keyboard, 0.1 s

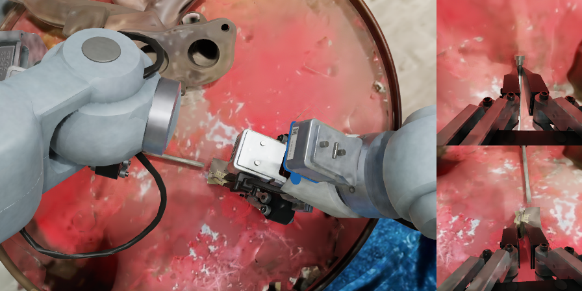R -88 670 163, -67 72 17, 25 0 97, 9. L -218 665 211, -23 96 17, 25 -11 96, 7. Camera 701, -14 94 29, 99 15 0

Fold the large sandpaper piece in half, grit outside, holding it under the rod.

R> x9 L> a1 r1 x7
